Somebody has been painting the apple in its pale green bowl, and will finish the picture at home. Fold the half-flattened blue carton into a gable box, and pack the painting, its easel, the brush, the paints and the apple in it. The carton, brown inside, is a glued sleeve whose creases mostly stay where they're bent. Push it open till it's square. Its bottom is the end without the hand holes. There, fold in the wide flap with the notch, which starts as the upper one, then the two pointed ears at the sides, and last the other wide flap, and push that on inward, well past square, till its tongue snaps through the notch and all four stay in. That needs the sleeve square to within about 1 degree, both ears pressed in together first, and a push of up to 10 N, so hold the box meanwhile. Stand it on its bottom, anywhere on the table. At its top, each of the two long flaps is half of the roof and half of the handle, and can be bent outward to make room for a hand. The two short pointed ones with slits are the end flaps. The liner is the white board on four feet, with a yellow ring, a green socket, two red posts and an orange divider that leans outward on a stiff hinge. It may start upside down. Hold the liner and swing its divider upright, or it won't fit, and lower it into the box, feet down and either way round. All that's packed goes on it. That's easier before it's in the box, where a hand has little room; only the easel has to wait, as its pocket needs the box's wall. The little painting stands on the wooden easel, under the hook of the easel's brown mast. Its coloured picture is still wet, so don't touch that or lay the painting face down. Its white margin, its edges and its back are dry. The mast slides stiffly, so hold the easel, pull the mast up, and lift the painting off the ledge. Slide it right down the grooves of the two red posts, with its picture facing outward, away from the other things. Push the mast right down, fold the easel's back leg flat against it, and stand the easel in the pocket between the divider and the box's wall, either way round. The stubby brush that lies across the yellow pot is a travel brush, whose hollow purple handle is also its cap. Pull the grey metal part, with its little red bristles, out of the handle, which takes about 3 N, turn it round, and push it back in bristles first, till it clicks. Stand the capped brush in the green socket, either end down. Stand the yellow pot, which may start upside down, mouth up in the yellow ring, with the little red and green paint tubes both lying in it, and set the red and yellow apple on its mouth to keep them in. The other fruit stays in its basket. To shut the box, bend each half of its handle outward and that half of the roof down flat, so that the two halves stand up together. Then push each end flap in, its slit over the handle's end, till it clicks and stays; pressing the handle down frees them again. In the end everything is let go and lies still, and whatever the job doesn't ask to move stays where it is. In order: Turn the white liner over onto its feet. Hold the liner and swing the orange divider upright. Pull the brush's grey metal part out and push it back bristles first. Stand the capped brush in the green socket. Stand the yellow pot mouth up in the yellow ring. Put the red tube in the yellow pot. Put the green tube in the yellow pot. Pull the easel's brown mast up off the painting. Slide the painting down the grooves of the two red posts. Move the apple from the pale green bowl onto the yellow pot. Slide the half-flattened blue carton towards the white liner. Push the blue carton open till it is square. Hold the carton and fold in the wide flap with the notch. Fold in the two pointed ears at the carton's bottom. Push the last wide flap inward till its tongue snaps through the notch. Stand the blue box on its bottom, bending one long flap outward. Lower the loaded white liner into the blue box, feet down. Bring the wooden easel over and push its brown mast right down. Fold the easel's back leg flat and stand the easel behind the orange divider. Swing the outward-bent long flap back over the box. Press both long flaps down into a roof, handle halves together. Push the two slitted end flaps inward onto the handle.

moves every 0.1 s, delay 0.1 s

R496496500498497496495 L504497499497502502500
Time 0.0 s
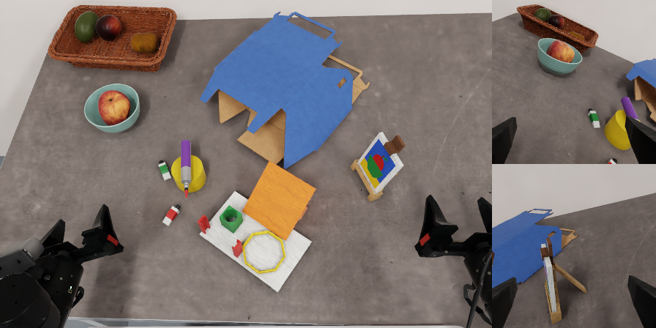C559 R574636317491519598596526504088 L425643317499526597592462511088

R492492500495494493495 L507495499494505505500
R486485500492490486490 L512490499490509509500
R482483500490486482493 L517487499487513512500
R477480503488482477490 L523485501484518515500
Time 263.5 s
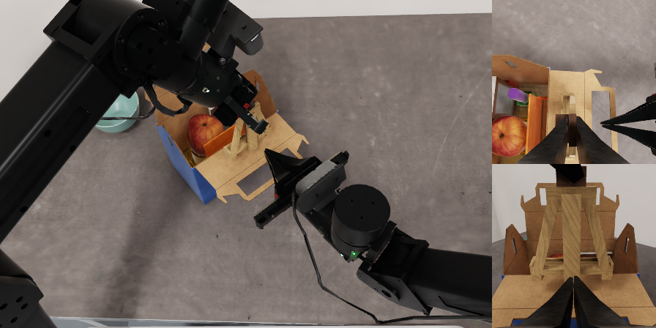C559 R502626335439510579579501561000 L495608343543584533563499422005

hold
L491501510
L483502521
L478504526500502500496
L480504522
L488503512499503499496
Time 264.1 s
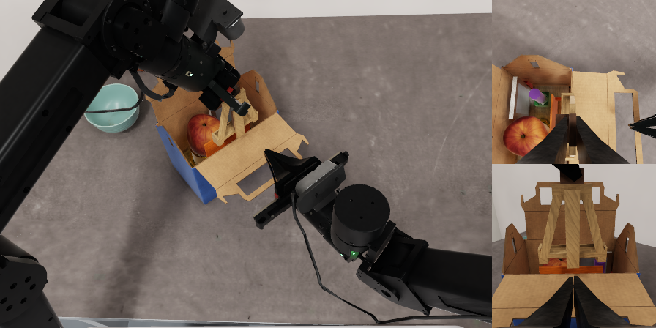C559 R502626335439510579579501561000 L488609353543584535563500423005

L496506503
L501509498
L502511498
L501510499
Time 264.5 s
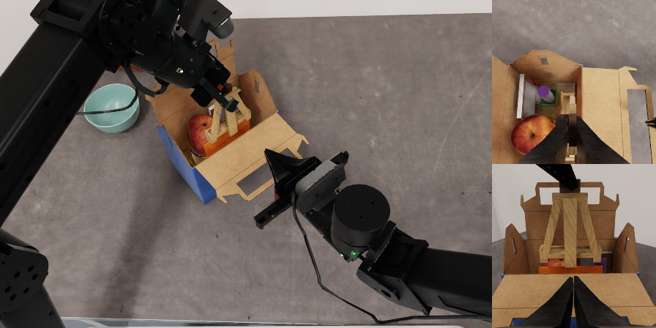C559 R502626335439510579579501561000 L486613354543584533563498422005

L502505498
L503501496
L504499495
L504499494
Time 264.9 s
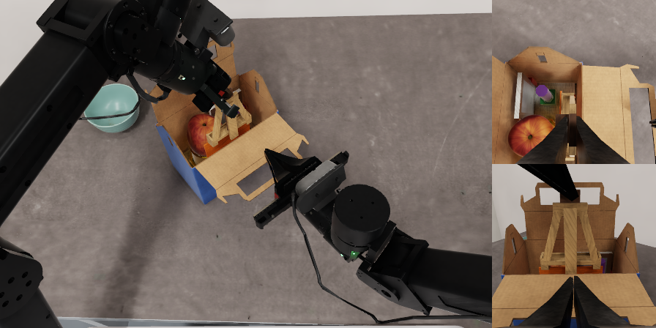C559 R502626335439510579579501561000 L487614353544584533562499422005

L503503496
L501506498
L501505499
L501505499
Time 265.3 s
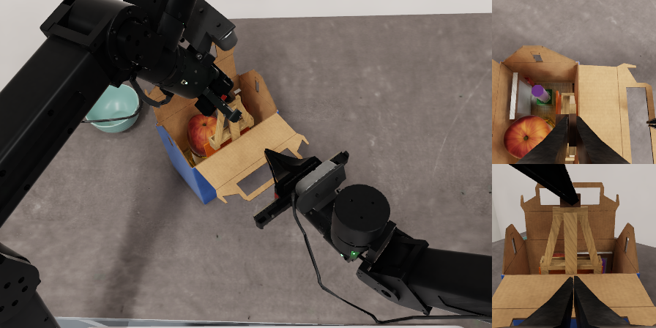C559 R502626335439510579579501561000 L487616353544584533562498422005

L501506499
L500506499
L500502499
hold
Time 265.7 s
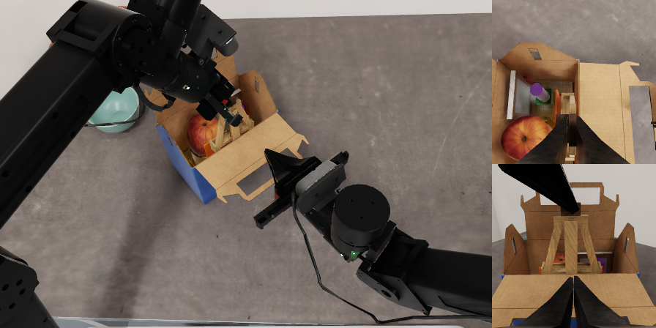C559 R502626335439510579579501561000 L488618353544584533562498422005

hold
hold
hold
hold
hold
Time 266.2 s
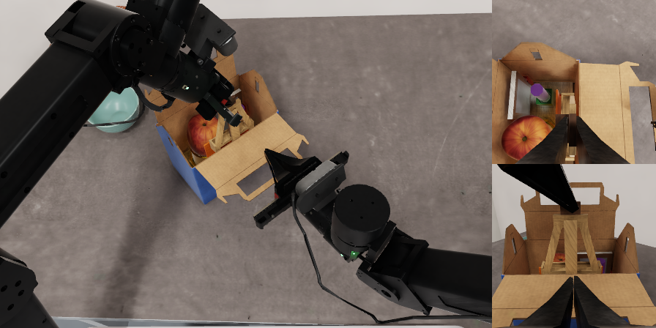C559 R502626335439510579579501561000 L487618353544583533562498421005

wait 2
L498505498504500496496
L495510496507500491496
L495510498508500489496
L498509501507501490496
L500510502505501493496
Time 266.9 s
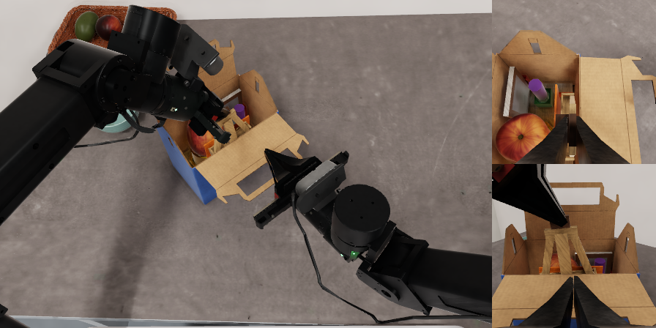C559 R502626335439510579579501561000 L485623351552576539562498421005

L500511502504500496496
L501506502503500497496
L499503501
L498502500
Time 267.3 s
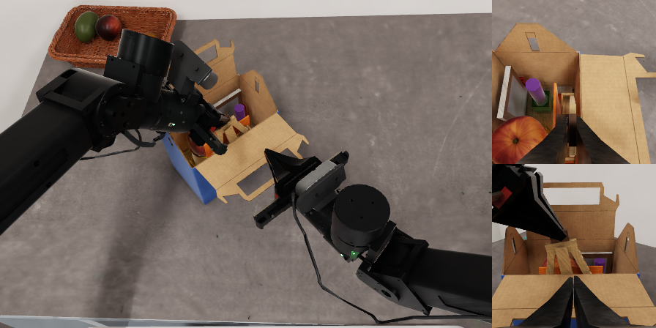C559 R502626335439510579579501561000 L484627350555573541561497421005

L497503499
L497504498
L499504500500500502496
L502505502499500503496
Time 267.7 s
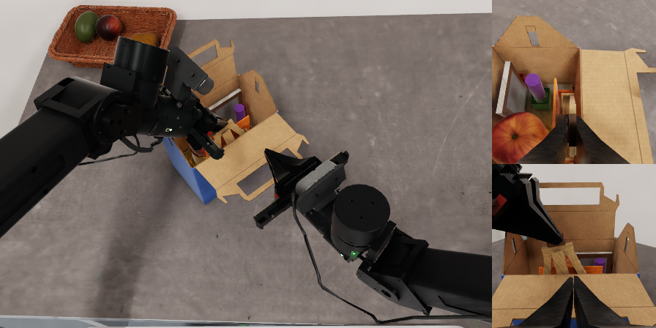C559 R502626335439510579579501561000 L483628350555573541562497421005

L502504502
L501505502498499503496
L502505503498499503496
L502505502499500503496
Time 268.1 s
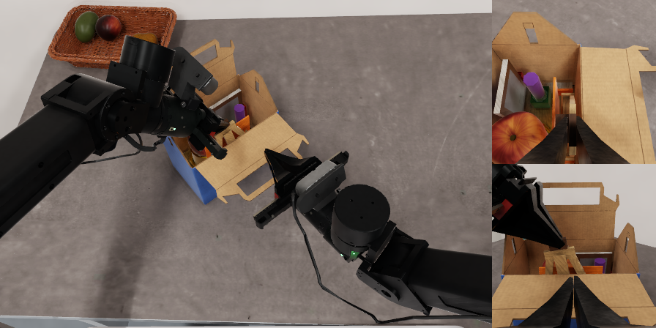C559 R502626335439510579579501561000 L484630350553575539561497421005

L501502501
hold
hold
hold
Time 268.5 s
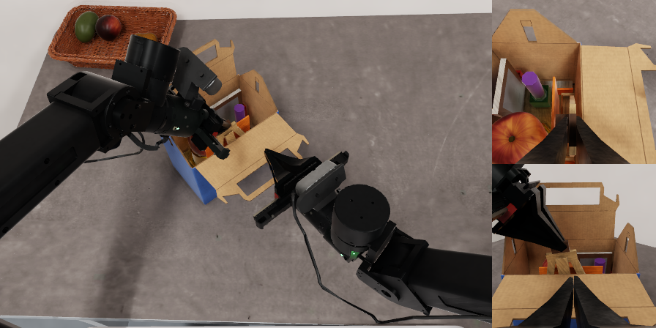C559 R502626335439510579579501561000 L485630350553576539561498421005

hold
hold
hold
hold
R510500489 L502503502498499502496
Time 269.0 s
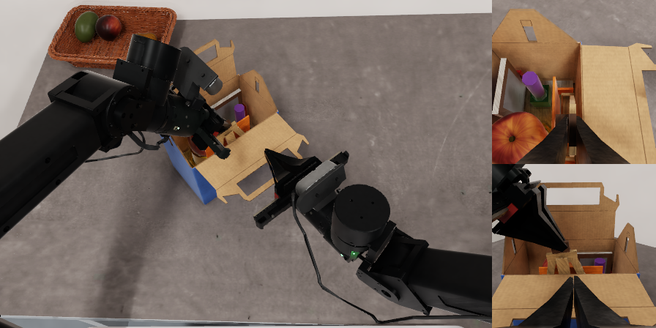C559 R502626335439510579579501561000 L485631351552576539561498421005

R520500478501500500500 L504506503497499504496
R522499475 L505507502496499504496
R522500475502500500500 L504508502495499505496
R522502475 L504507503495499505496
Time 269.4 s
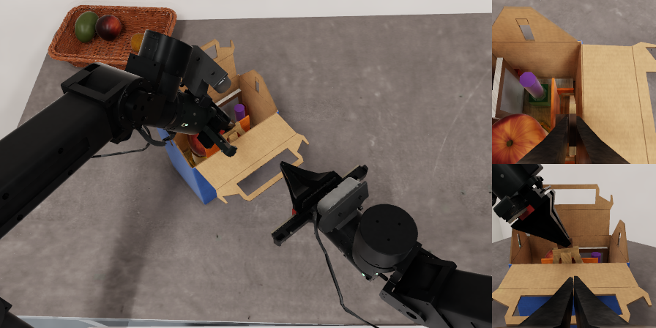C559 R510625326439508579579501561000 L487632352548580536562498421005

R521502477502501500500 L504508502496499505496
R513501486 L502506500497499503496
R505502496496500505514 L500507500
R501502500491500512513 L500509500
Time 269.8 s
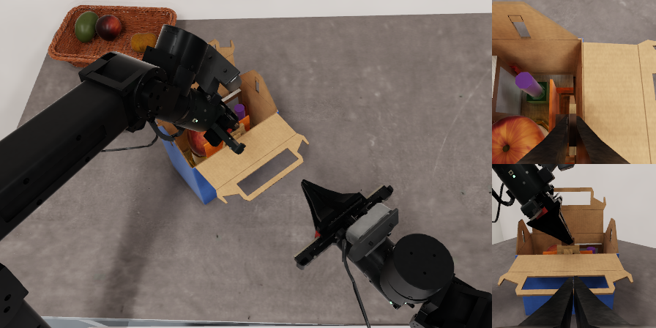C559 R515625321439506579580503560003 L488634353544583534562499421005

R501502501488499517523 L500511500
R501500501487499519515 L500512500
R500499501487499520522 L500511501
R500499500487499520515 L499510502
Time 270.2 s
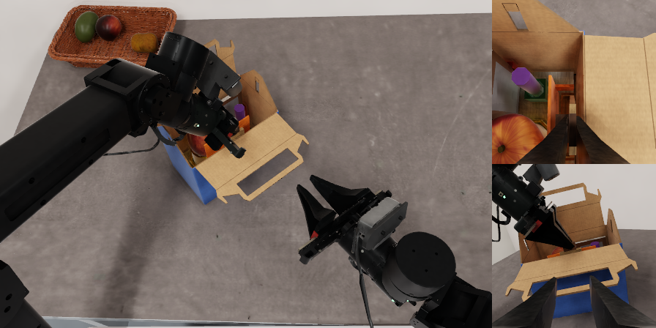C559 R516626321438505579576529558032 L488638352544584533562499422005

R500499501488499519521 L498509502
R500499501488499519515 L498509503
R500499500492499513508 L499506502
R500499500492499513515 L500504501500501499514
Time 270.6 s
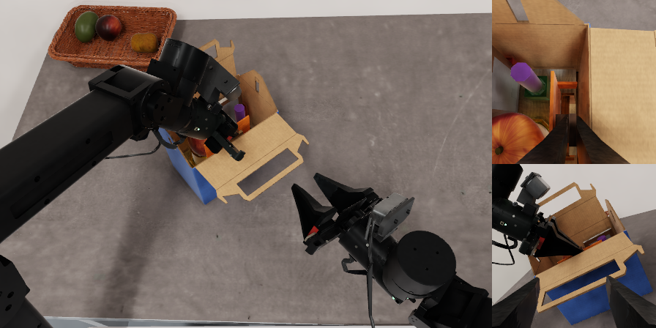C559 R516627322437503578567553552053 L487641353543584534563499422005

R500499501490499515514 L501502500500501499506
R501500501488499518521
R501500500488499519515
R500499500488499520516 L500502499
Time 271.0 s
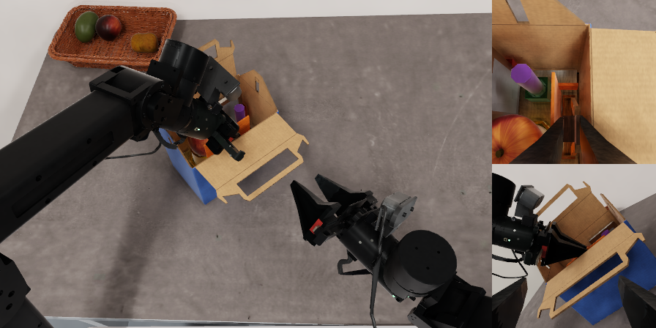C559 R517628323437501578554572544079 L487641353544583534562499422011

R500499501488499520510
R501499501488499519505
R501499501488499519500
R501499501488499519500
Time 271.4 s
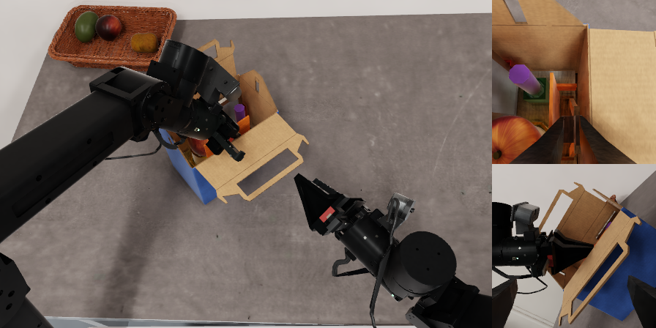C559 R517628323437498578535588531087 L487641353545583533562498421011

R501499501488499519500
R501499501488499519500
R501499501488499519500
R501500501488499519500
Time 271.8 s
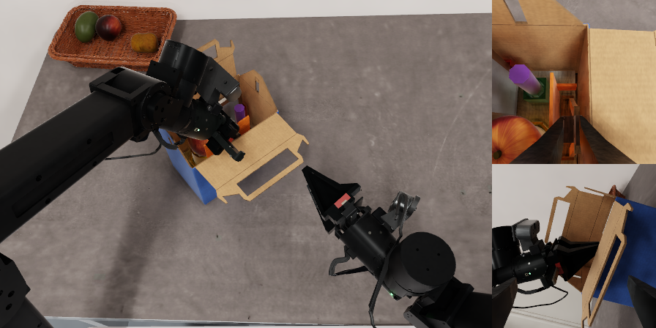C559 R517629324438495578512598516087 L487641353545583533562498421011

R501500501487499519500
R501499500492499513500
R501499500497500506500
hold
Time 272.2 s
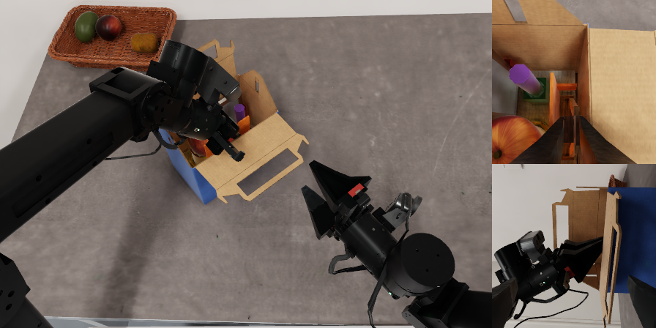C559 R517629324438493578495600506087 L487641353545583533562498421011

hold
hold
hold
R492509509 L499490500
R484517519 L499479500
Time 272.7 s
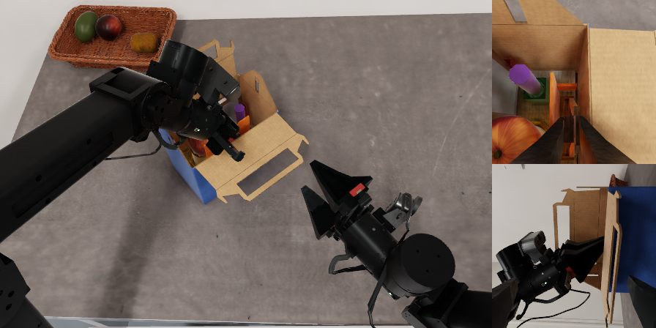C559 R516630325438493578496600505087 L487641353544583533562498422011

R487511516 L500480500
R486498518 L502478501
R481495525 L502476500
R482499523 L502477501
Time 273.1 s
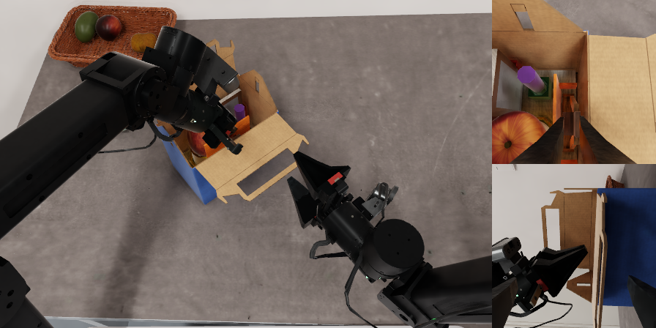C559 R510633334439492579495600506087 L486633353544584533562498422011

R484502520 L492475498500500500536
R483503520 L483471496500500501536
R482502523 L478465496501501501523
R488503515 L486474496501501500505
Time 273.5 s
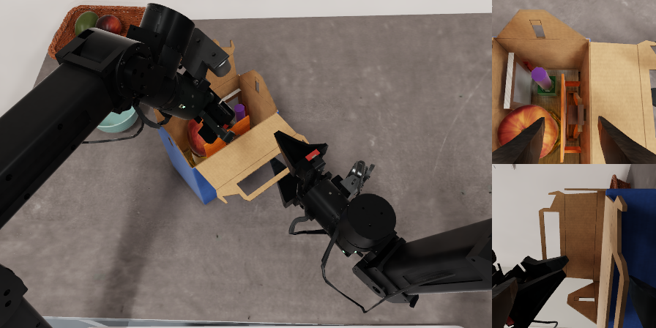C559 R503632342439492579495600507087 L481624353541585533563500422046

R495504506 L487476498500502499538
R498504500 L484472499499502500538
R499502500 L478466501500501500524
R499502500 L486478499500501500506
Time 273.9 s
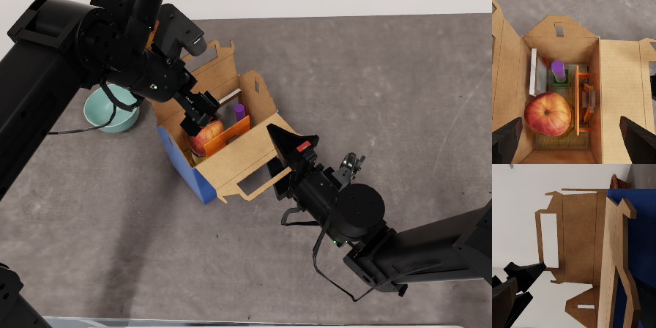C559 R502633343439492579495600506087 L473614354540585534563501423083

R499502500 L488483505499502499505
L485481514499503498500
L478476519
L486484509
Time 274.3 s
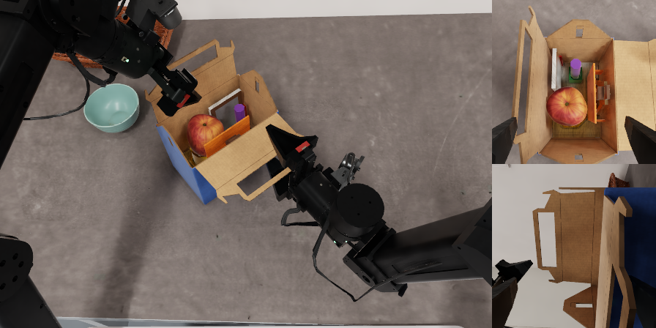C559 R502633343438493578496600506087 L466607359540585534563501423087

R500493500 L497508500
R500486500 L505526497
R500483500 L505528501502501498500
R499485501 L506526504504501498500
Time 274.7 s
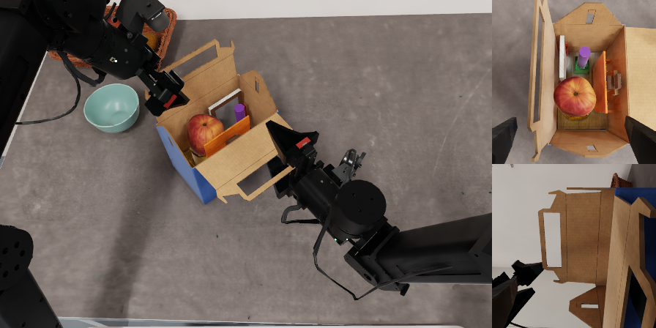C559 R502629344438492578495600506087 L464617358539587529563498422087

R498485502 L505527505504501497500
R497484503 L505526505504501498500
R495483506 L510512498504501498500
R492482509 L515500491504501498500
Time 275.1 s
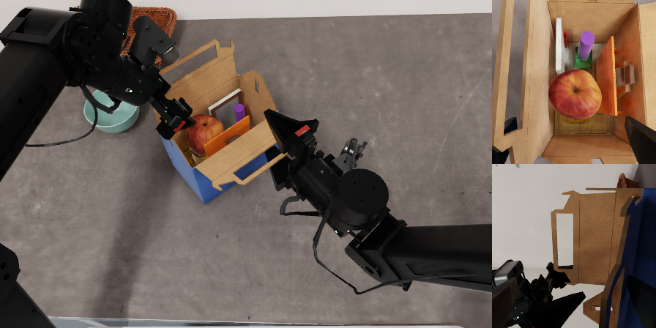C559 R501624345438493578496600505087 L465629358539587530562499422087

R490483513 L518495485503500497500
R488486515 L518497484502500497500
R489492515 L513482494502500497500
R490496513 L507466503
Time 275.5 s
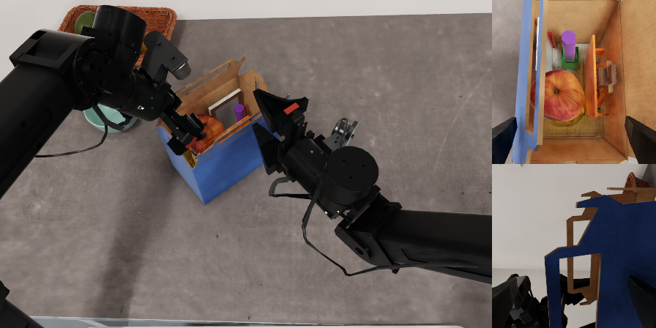C559 R496618350438493578495600506087 L470628353540586532562500422087

R490498513 L503457507
R490501513 L503459503
R490503512 L503461499
R491505512 L504461497
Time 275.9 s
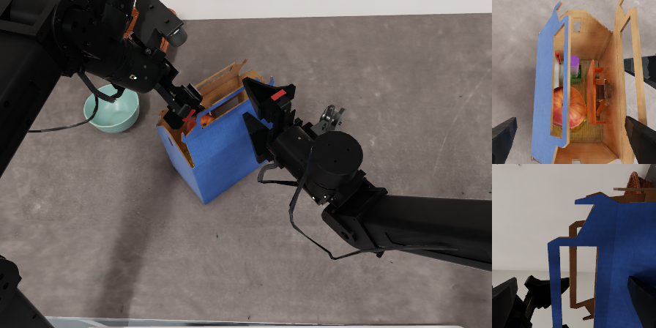C559 R493618355438493578496600505087 L470612356540585534563502422087

R503504496 L504476496
R513503483 L503491495
R516499479 L503499497
R509496487 L504497499
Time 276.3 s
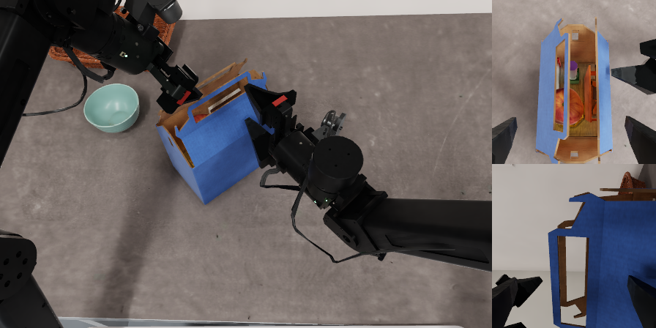C559 R496621352438494578497600504087 L470607355540586533563501422087

R508497489 L504496499
R509499488 L504496500
R509498488 L504496500
R507497491 L503497500
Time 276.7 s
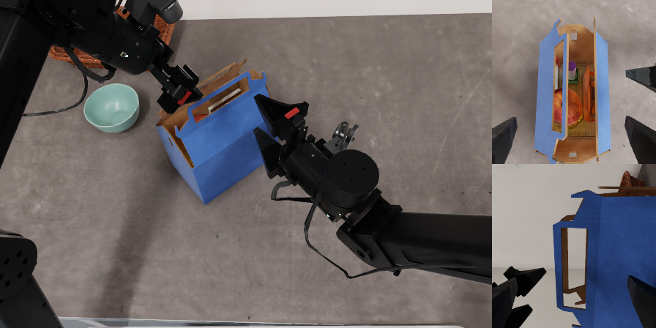C559 R499621347437494578496600505087 L471606355541585533562500422087

R506497493
R505498493
R505498493
R505498493
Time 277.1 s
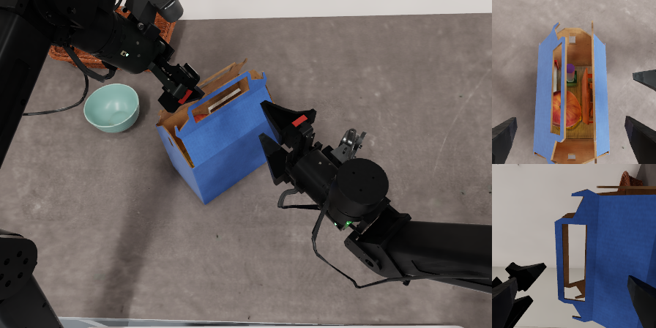C559 R501621345437494578496600505087 L471606355541585533562500422087

R505497494
R503497497
R502497499
R501497499
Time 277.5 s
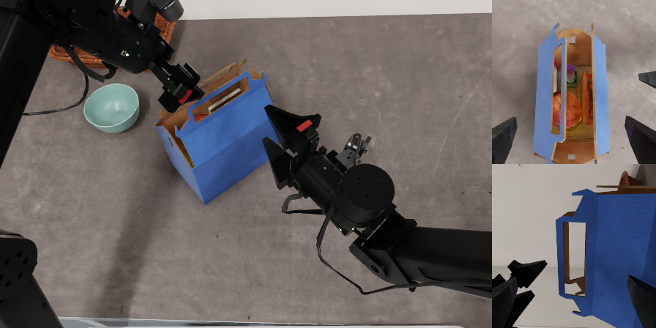C559 R502621343438494578496600505087 L471606355541585533562500422087

R501497499
R501498500
R501498500
R501498500
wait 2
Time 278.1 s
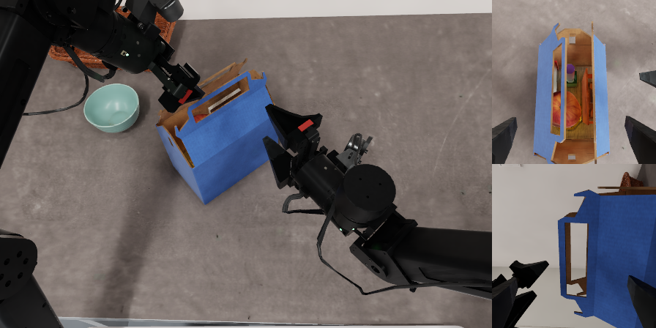C559 R502620343438493578495600505087 L471606355541585533562500422087

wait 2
R506499511499493499500 L507511506
R513499522499486498500 L515522511
R516500528498481497500 L518531514
R513502526497479497500 L515533515
R512503525497478497500 L507535512
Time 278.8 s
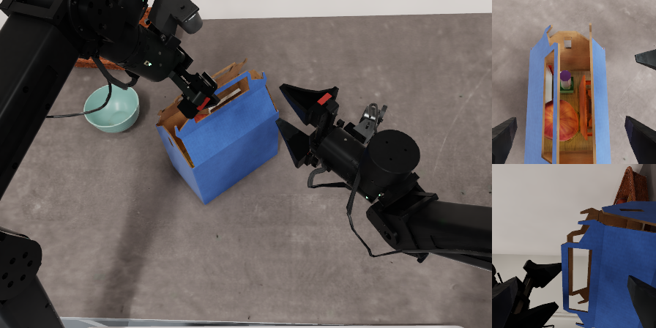C559 R509619354425495566497600504087 L477616359542585532561499421087

R512502525497478498500 L503536508
R506502528497480498500 L499525505501499501486
R501502532497482498500 L499511505502499500486
R498503523497487498500 L498503504502500500492
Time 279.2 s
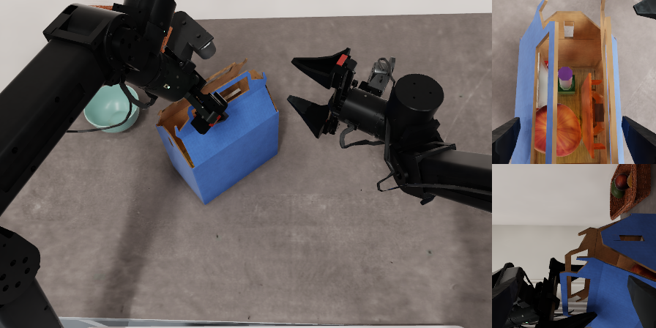C559 R512619367412498547499600502087 L478627360542585531562499421075

R488504520498492499500 L497503503501500501492
R479502521499496499500 L496504503501500501493
R476502522 L496504503
R485503515 L497503502
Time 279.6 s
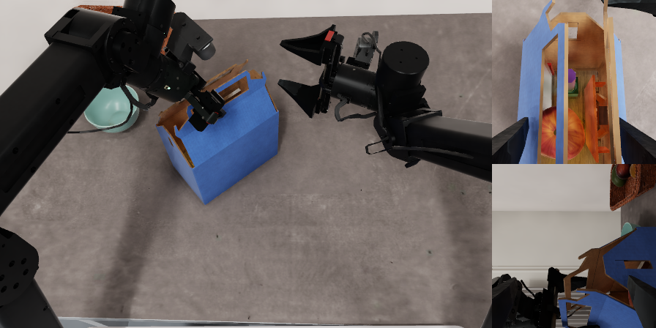C559 R506619375408499540500600501087 L478628361542585532562499421068

R495504508 L497503502500500501494
R500503503 L497505502500500501494
R501502502 L499505500500500501482
R501502502 L501505497500500501485
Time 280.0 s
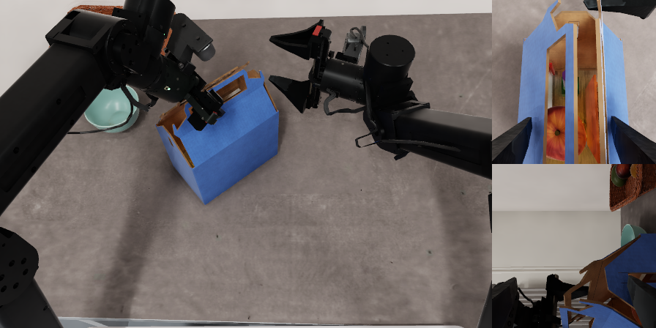C559 R505619376408500540500600500087 L478628361542585532562499421056

R500502502 L500507497500500501480
L500509498500499501486
L499512499500499501482
L498513500500499501489
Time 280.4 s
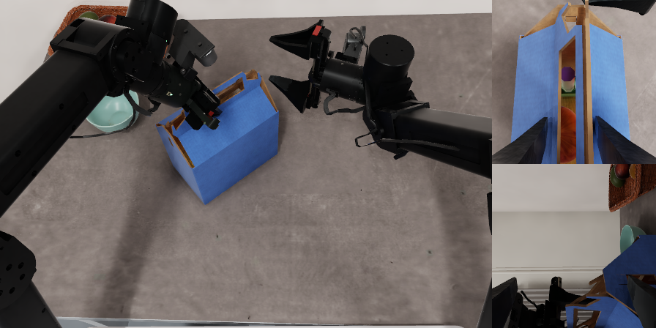C559 R505620377408500540500600500087 L478631360542584533562500421032

L498513500499500501488
L498512500499500501492
L498512500
L497512500
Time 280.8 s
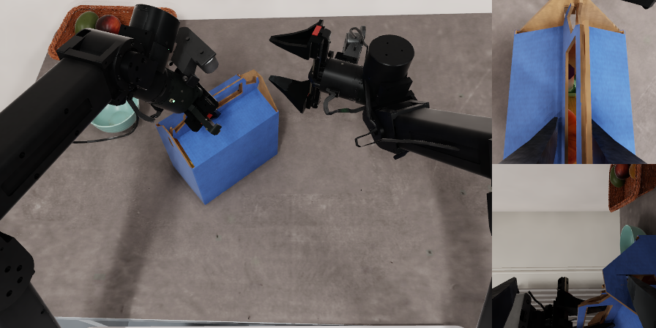C559 R505620377409500540500600500087 L479634360543584533562500421020

L497512500
L497511500
L497508500
L497506500
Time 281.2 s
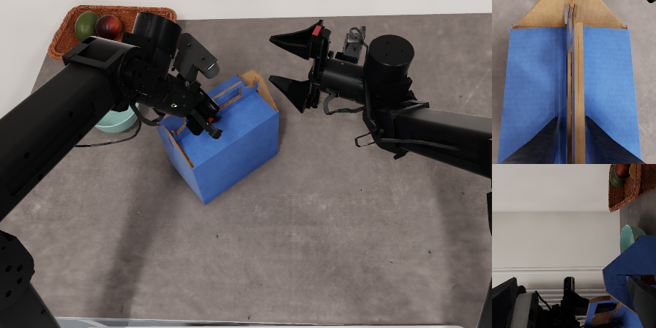C559 R505620377409500540500600500087 L479636361543584533562499421020

L497505499499500502481
L497505499499500502481
L497505499499500502493
hold
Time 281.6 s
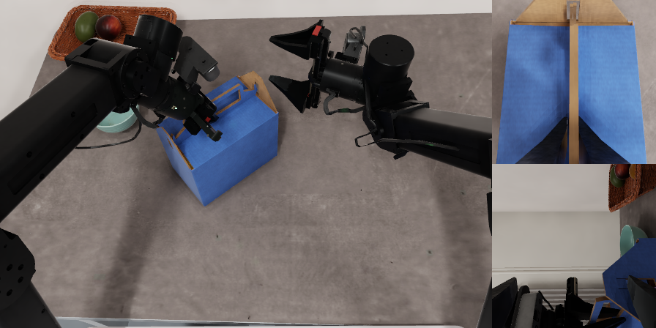C559 R505620377409500540500600500087 L478638360542585532562499421005

hold
hold
hold
hold
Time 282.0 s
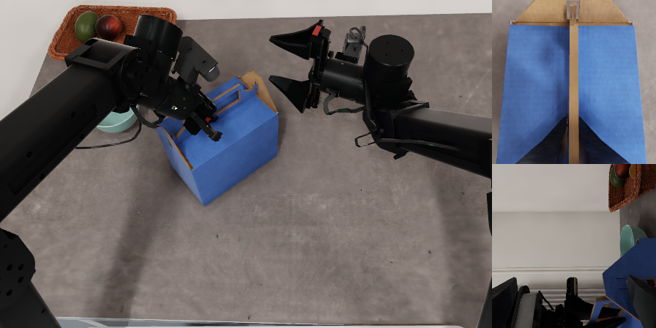C559 R505620377409500540500600500087 L478638360542585532562499421005

hold
hold
L499500501500499500518
L499500501500499500518
L500500500500499500513
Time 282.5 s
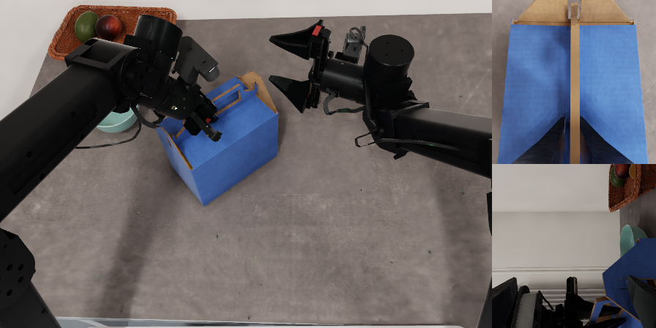C559 R505620377409500540500600500087 L478638360541585532562500421020

hold
hold
hold
hold
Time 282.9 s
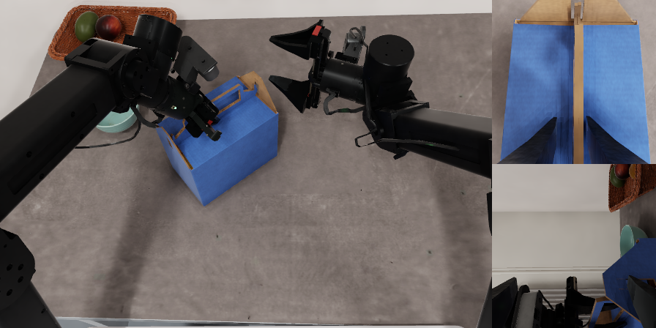C559 R505620377409500540500600500087 L478638361541585533562500422022

L491481492501500498500
L481462485502501497500
L472455477504501494500
L468461473505501493500
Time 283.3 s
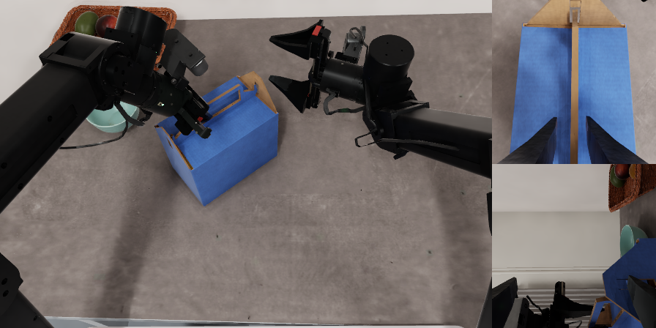C559 R505620377409500540500600500087 L472627356544582536563501422022

L469479472504502492500
L472493475505502492500
L476498478505502492500
L484496486505502494500
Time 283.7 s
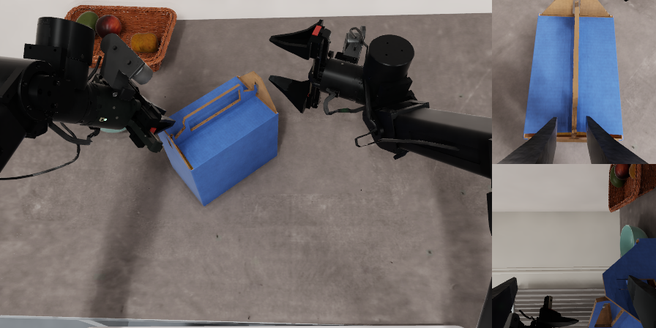C559 R505620377409500540500600500087 L459622346551576541563499423022

L493503493505502494500
L498512497505502495500
L498514498504502495500
L499508500505501496500
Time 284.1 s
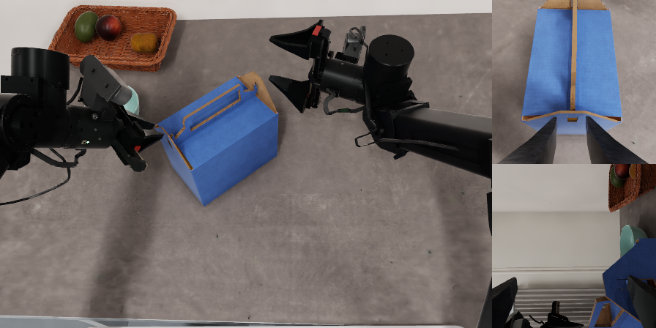C559 R505620377409500540500600500087 L457626344556571543562499422022

L500505500504501496500
L500504500503501497500
L500504499502501497500
L499504499503501497500
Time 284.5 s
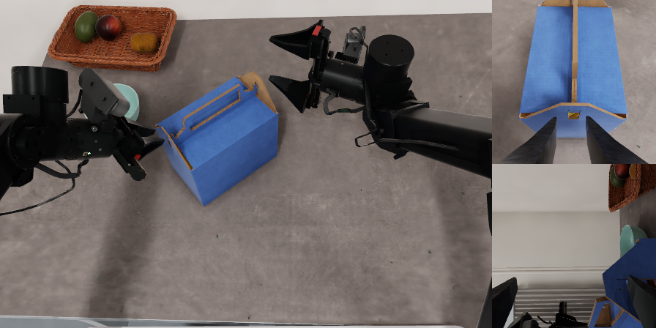C559 R505620377409500540500600500087 L456629344558568546563499422022

L499505499503501497500
L500503499502501498500
hold
L501498500
